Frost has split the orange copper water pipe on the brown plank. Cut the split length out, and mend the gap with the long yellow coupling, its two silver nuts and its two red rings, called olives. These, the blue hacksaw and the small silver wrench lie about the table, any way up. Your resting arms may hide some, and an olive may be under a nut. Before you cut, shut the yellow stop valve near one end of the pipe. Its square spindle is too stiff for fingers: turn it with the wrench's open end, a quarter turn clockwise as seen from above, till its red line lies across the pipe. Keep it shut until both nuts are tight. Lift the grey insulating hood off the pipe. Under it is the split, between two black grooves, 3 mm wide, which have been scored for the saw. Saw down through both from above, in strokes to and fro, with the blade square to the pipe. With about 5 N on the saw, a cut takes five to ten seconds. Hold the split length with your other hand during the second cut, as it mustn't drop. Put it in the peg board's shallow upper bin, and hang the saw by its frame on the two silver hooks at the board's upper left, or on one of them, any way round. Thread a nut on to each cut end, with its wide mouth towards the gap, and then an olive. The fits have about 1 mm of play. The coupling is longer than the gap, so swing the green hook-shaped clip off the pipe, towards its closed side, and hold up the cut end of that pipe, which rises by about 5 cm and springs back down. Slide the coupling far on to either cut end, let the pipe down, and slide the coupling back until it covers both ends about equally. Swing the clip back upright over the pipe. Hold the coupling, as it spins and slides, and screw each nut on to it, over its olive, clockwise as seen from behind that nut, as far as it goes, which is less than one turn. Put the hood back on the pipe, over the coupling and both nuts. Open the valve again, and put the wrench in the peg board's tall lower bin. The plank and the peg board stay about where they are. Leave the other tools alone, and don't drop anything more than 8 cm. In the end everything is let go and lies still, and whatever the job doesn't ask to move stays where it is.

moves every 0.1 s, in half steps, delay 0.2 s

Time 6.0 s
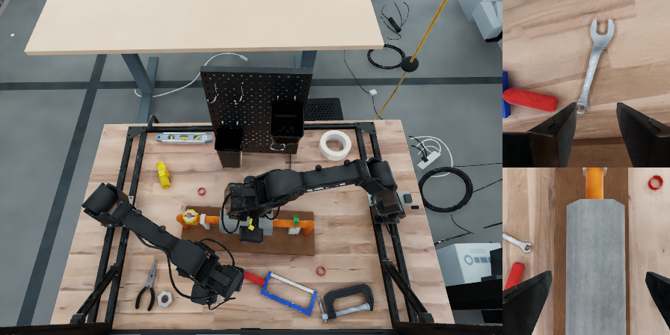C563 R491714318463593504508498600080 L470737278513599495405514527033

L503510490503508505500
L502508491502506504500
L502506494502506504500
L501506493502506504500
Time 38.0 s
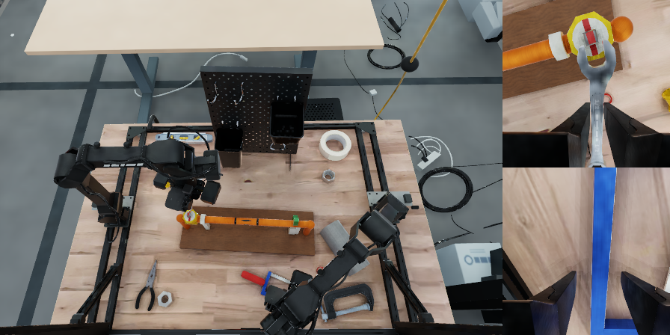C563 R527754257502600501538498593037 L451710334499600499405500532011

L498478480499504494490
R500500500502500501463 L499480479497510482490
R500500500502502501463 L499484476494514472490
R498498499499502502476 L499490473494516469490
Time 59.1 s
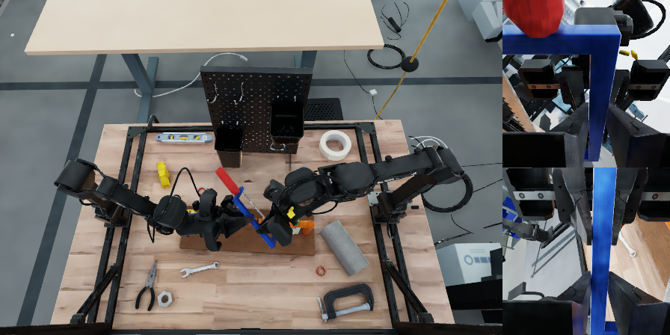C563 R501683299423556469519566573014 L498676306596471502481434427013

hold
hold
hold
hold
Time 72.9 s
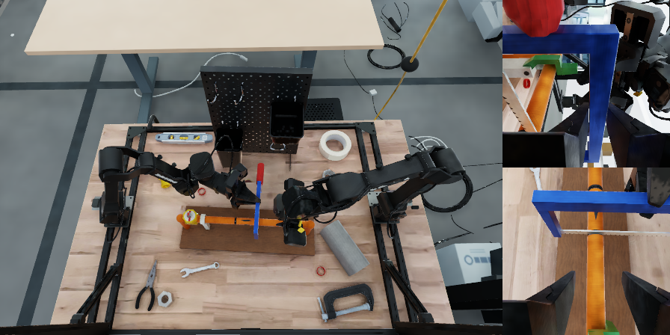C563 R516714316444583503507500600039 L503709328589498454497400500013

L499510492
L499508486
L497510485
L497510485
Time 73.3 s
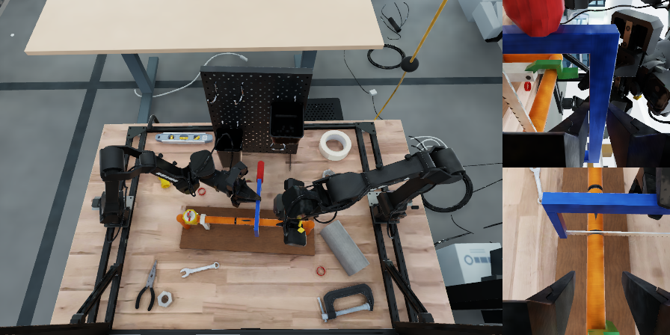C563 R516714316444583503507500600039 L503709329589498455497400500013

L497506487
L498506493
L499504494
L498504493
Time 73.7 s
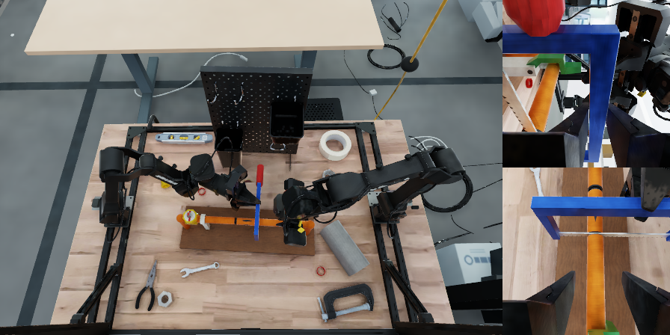C563 R516714316444583503507500600039 L503710326589499455499400500013

L498502490
L498502490
L499502492
L499500492
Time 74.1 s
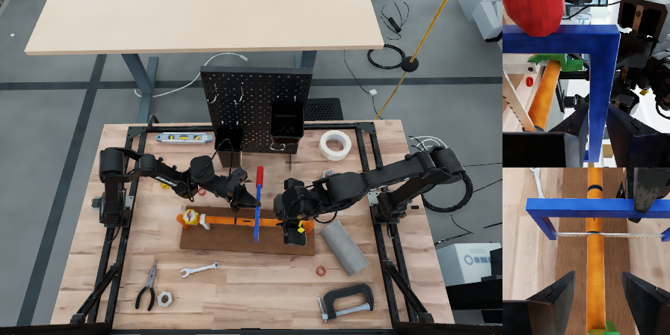C563 R516714316444583503507500600039 L503711325589499455499400500013

L498502493
L498502493
L499502492
L498502490
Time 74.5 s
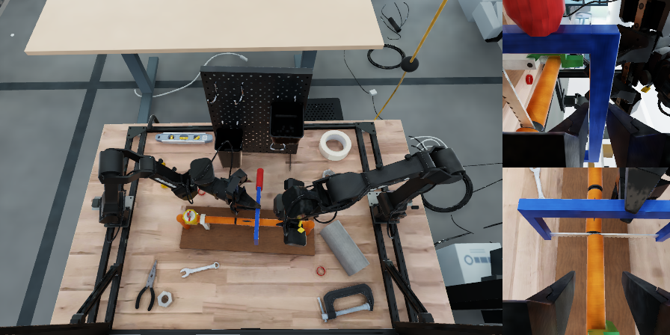C563 R516714316444583503507500600039 L503711323589499455499400500013

L498500493
L499500494
hold
hold
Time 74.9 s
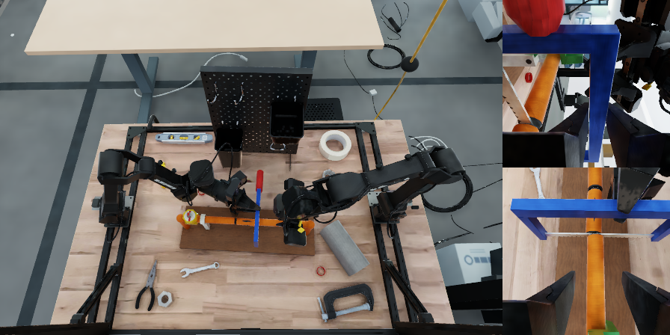C563 R516714316444583503507500600039 L503711321589499454499400500013

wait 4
L497492500
L499480502
L500476500
L500474500
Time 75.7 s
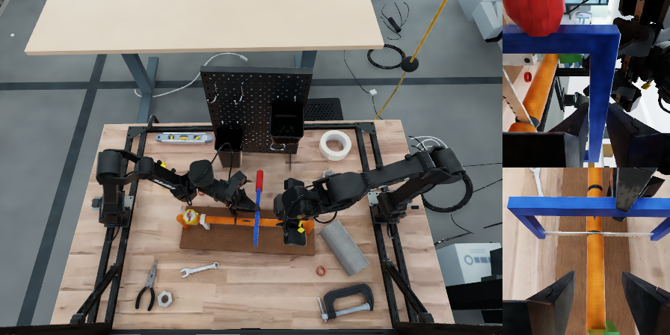C563 R516714316444583503507500600039 L503710321589499454499400500013

R489502501503500503500 L500474500
R477508502502500504500 L500474500
R470508501501500506500 L501484498
R470508501499500507500 L500490500
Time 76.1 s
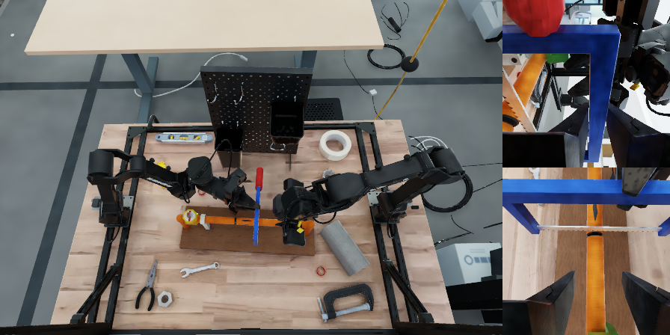C563 R514715316443582504507500600039 L502705321589499454499400500013

R470508501501500508500 L492498501
R472510500502500507500 L483498502
R473512501502500504500 L479502501
R473508501501500506500 L477500502
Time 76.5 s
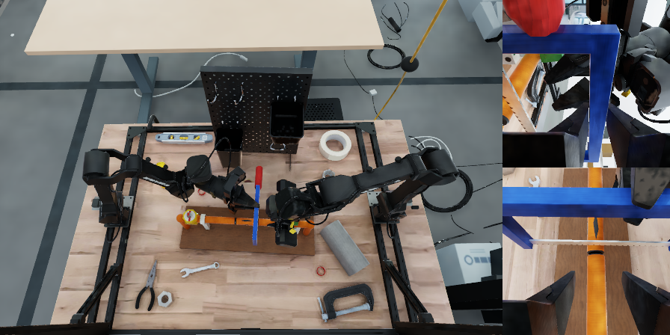C563 R508717316439579504507500600039 L501703321589499454499400500013

R470508501499500507500 L477500502501498498490
R472510500499500507500 L477502502
R476508501 L482500500
R477510502502500504500 L482500500
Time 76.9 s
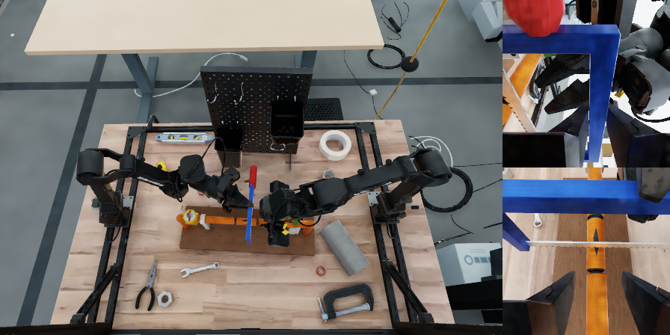C563 R503719317436576505507500600039 L497703322589499455499400500013

R476508501501500506500 L482502503
R479506501 L483502502
R480508502500500503500 L486500501
R482506500501500506500 L486500501
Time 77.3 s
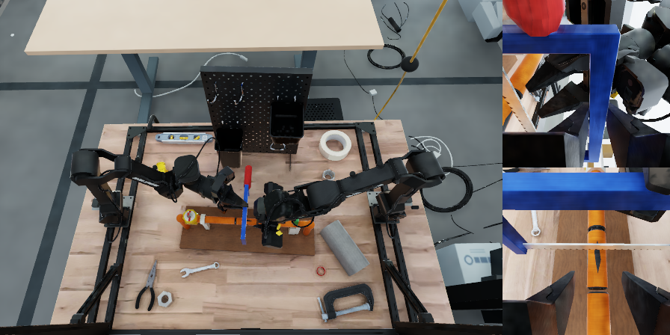C563 R498721317433574505507500600039 L493703322589499455499400499013

R489504501 L492500501
R494508501 L492502501
R496512499 L489504501
R497516500 L487504500
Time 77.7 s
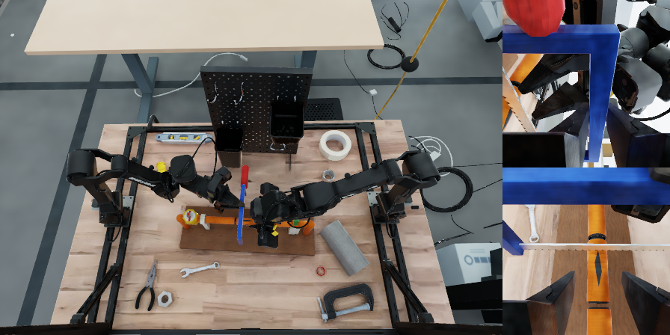C563 R495722317431572505507500600039 L491703322589499455499400499013

R496512502 L489502501
R496510499 L490504500
R496510499 L492504501
R497510500 L493502502
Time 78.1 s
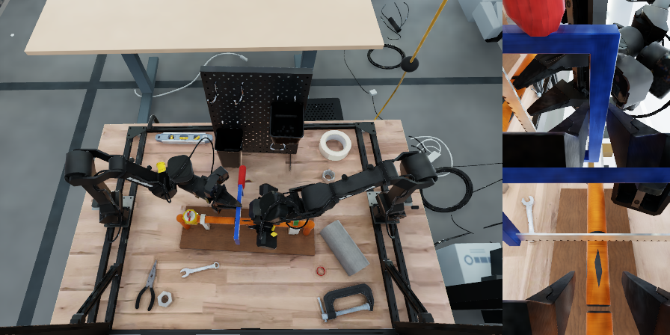C563 R494724317431572505507500600039 L489704322589499455499400499013

R498506499 L494500501
R500508500 L493502499
R498508499500500503500 L492504501
R499510502 L492502501
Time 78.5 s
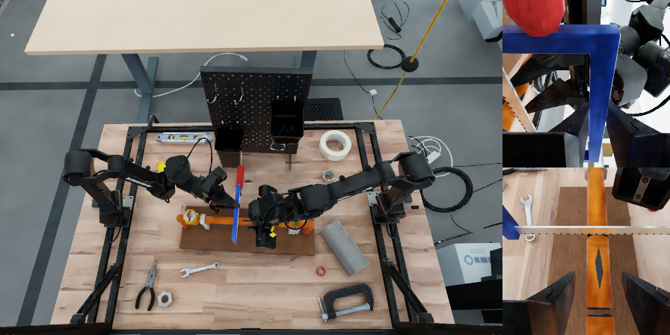C563 R494726317431572505507500600039 L487704322589499455498400499013

R499510502 L493500502
R499508502 L494500501
R498506499 L497502500
R498508499
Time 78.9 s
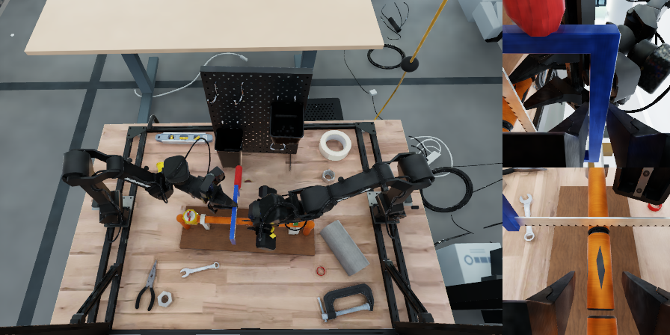C563 R494727317430572505507500600039 L486704322589499455498400499013

R500512500
R500508500
R500504500500500500470
R500500500500500500470
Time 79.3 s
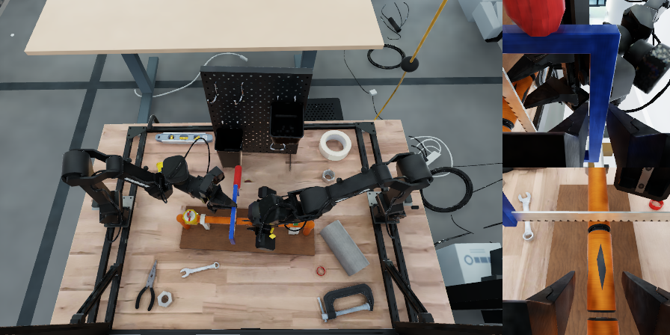C563 R493729317430572505507500600039 L485704322589499455498400499013

R500500500500500500481
R500500500500500500489
R500502500500500500489
R500500500500500500489
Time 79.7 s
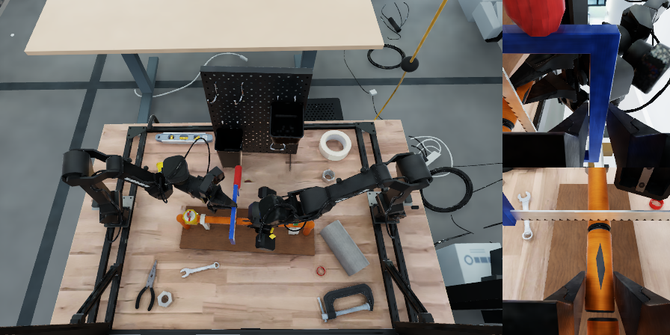C563 R493729317430571505507500600022 L485705322589499455498400499013

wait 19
L500506497
L499510494500502503490
L498514499
L500518500
L501512511
L501506524
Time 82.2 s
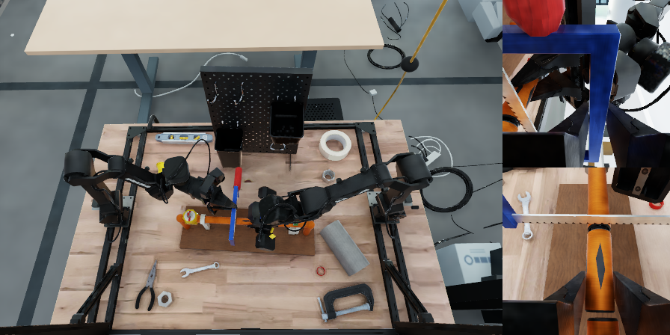C563 R493729317430571505507500600022 L485706322589500455500400500013

L503506531
L503504531
L501504530
L501504530
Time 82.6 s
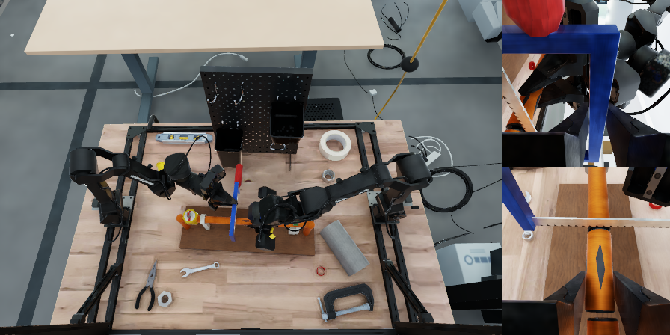C563 R493729317430571506507500600022 L486707326589499454499400500013

L499504504
L500504482
L499504470
L497504469
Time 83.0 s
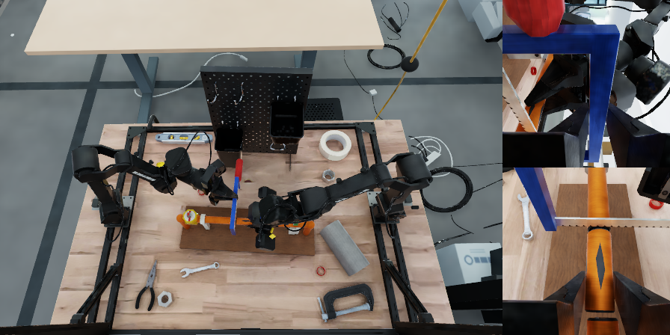C563 R493729317430571506507500600022 L486707329589499454499400500013

L497504469
L497504472
L498506496
L500506518
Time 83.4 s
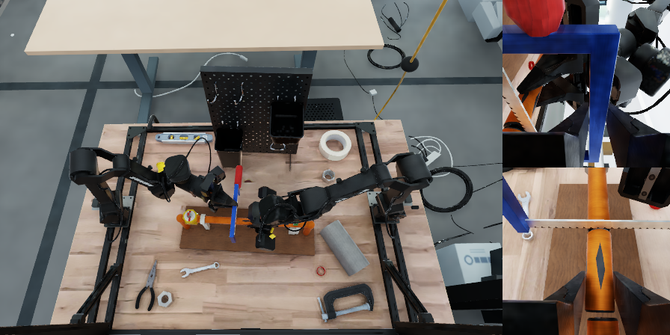C563 R493729317430571506507500600022 L486707323589499455498400500013

L500506531
L501506530
L503506531
L501504530
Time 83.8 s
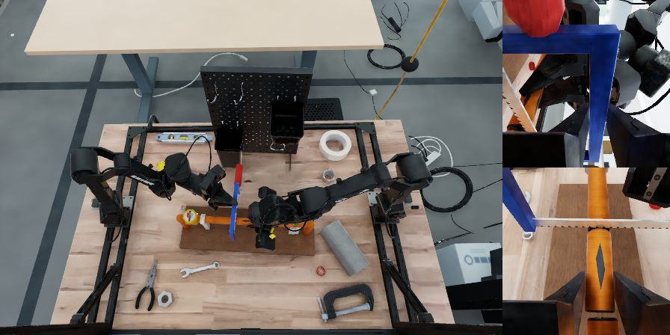C563 R493729317430571506507500600022 L486707326589499454498400500013

L501504506
L498504483
L497506469
L497506469
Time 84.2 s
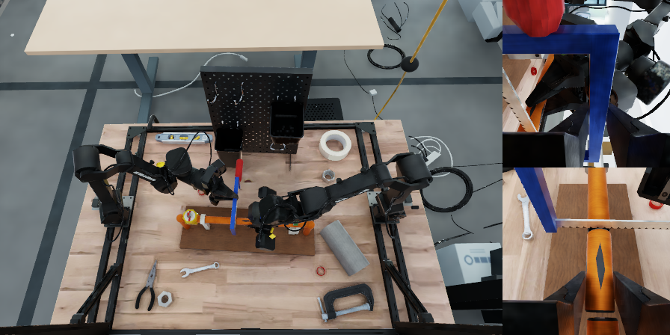C563 R493729317430571506507500600022 L486708330589499455498400500013

L495506468
L496506471
L498506496
L500508518
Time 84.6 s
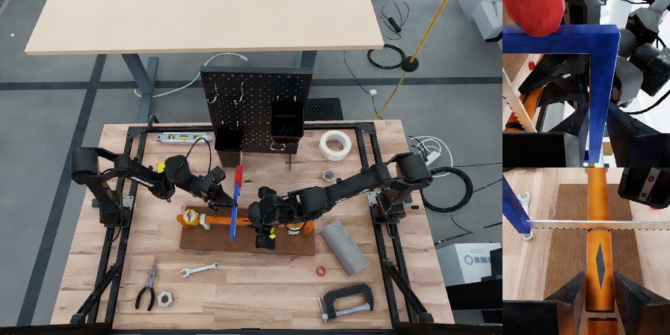C563 R493729317430571506507499600022 L486708324589499455498400499013

L500506531
L503506531
L503506531
L501506530
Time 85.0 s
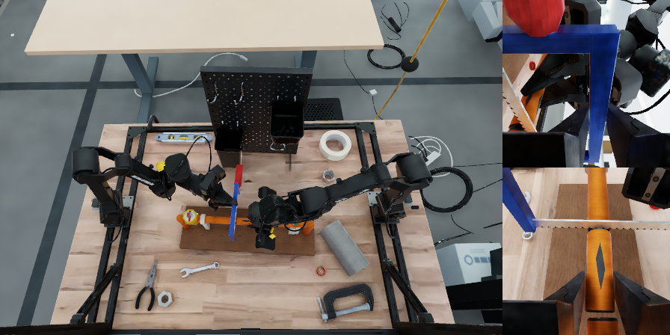C563 R493729317430571506507499600022 L485708326589499454498400500013

L500506503
L498506480
L497506472
L497506469
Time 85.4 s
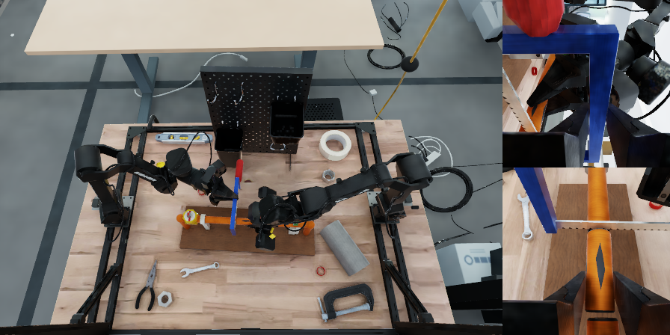C563 R493729317430571506507499600022 L486708329589499455498400500013

L497506469
L497506472
L497508495
L500508518
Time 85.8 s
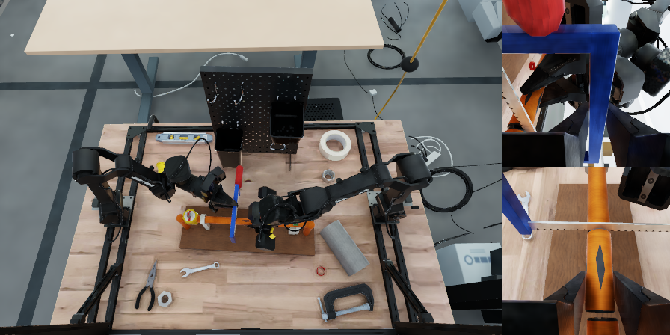C563 R493729317430571506507499600022 L486708324589498455498400499013

L501506530
L502506533
L502508533
L503506528
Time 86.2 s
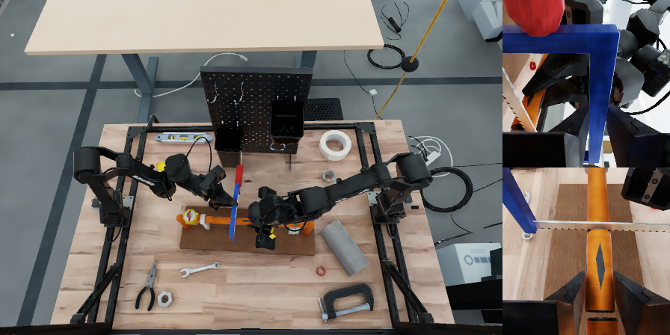C563 R493729317430571506507499600022 L486708326589498454498400499013

L500508503
L498506483
L496506471
L497508469
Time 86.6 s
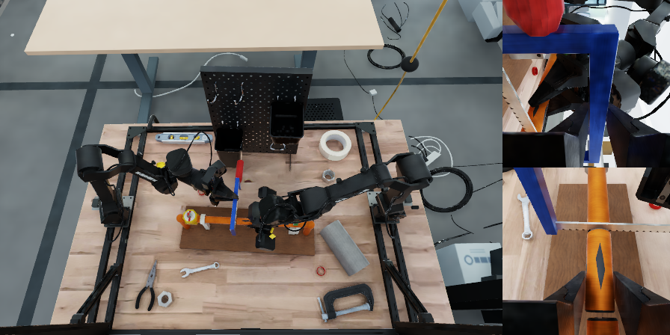C563 R493729317430571506507499600022 L486709329589498455498400500013

L497506469
L496506471
L498508496
L500508518
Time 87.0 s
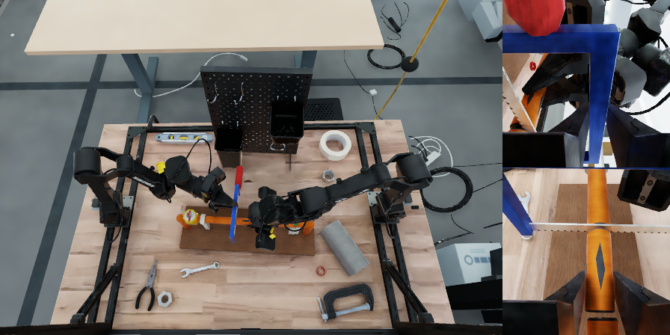C563 R493729317430571506507499600022 L486709324589498455498400499013

L501506530
L501508530
L502506525
L501506524
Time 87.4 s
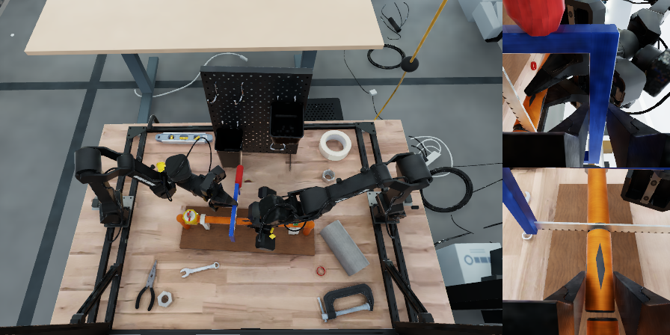C563 R493729317430571506507499600022 L486709326589498454498400499013

L501506521
L501506506
L499504492
L498506483
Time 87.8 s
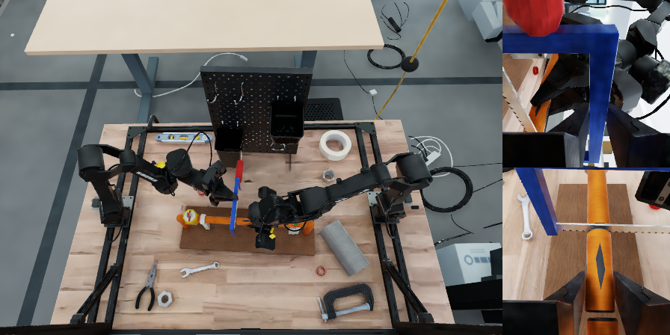C563 R493729317430571506507499600022 L486709330589498454498400500013

L499504486
L499502489
L499502489
L499502492
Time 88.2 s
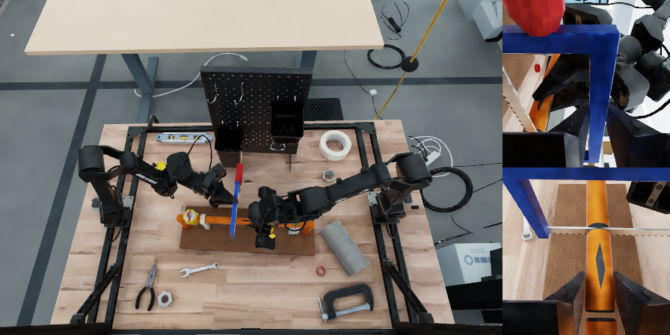C563 R493729317430571506508499600022 L486710328589500454499400500013

L499500494
L499500494
L498498493
L499500492
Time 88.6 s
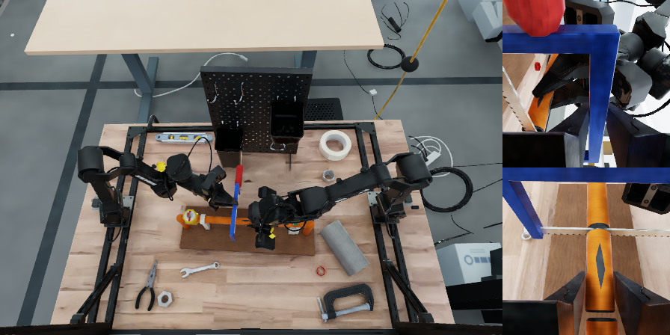C563 R493729317430571506508499600022 L486711326589500454500400500013

L499500494
L499500492
L499500492
L499500492
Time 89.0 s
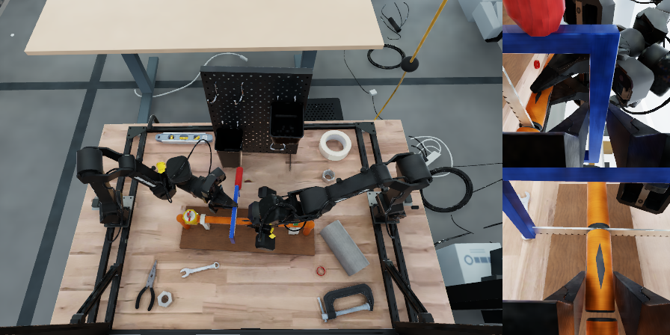C563 R493729317430571506508499600022 L485711324589500454500400500013

L499500492
L499500492
L498498493
hold
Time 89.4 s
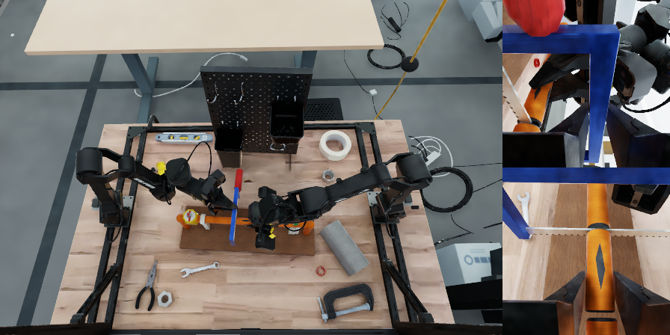C563 R493729317430571506508499600022 L485711323589500454500400500013

hold
hold
hold
L500488500
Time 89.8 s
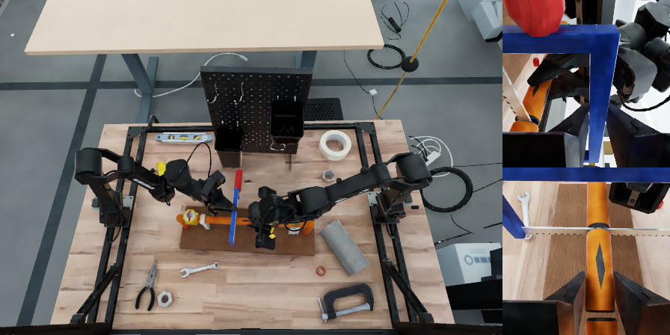C563 R493729317430571506508499600022 L485711322589500454500400500013

L502476501
L500468500
L500470500
L500470500
L500482500
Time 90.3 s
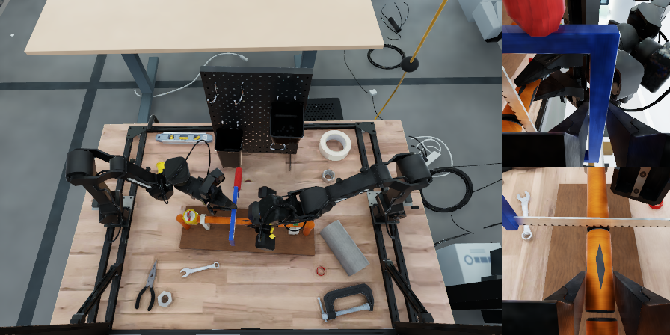C563 R493729317430571506508499600022 L485706322589500455500400500013

L499482507501492498490
L499480514498484499490
R500480500 L498466527497474500490
R499460502 L498454534498468499490
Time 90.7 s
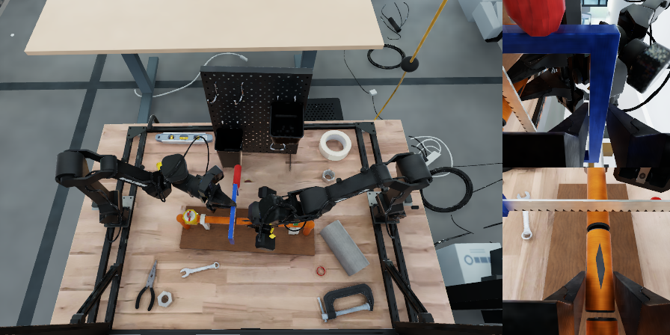C563 R493729317430572506508499600022 L485702323590500457499400499013

R498458499 L497462532500470500490
R500468500 L499472523500478500490
R508466512498506499490 L498468527499474502490
R512456526498512499490 L495458537497468500490
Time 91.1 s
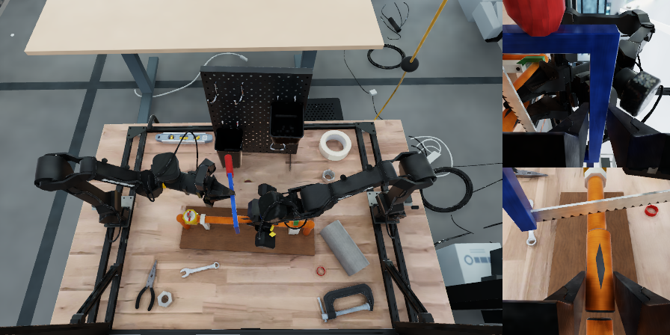C563 R493723317430572506508499600022 L485695329597500476500400499013

R515454536500516497490 L496456546498462499490
R516454534500516497490 L496458546498464499490
R516454534500518497490 L495462547498464499490
R516452534498518499490 L494464552497462500490
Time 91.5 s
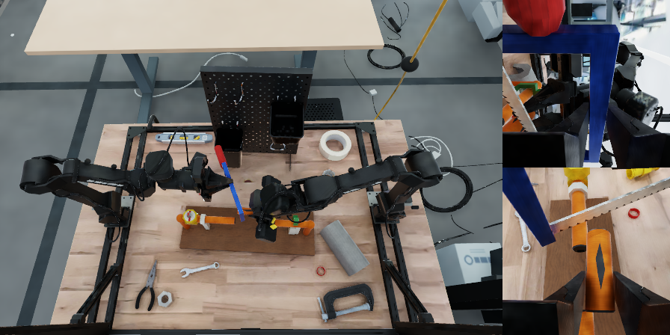C563 R496715322432573511515500599022 L484688336600500497500400499013

R516452534498518499490 L494466552497462500490
R516454531498518499490 L494466552498464499490
R516454534498518499490 L494468552498464499490
R515450536498518499490 L492468553497462500490
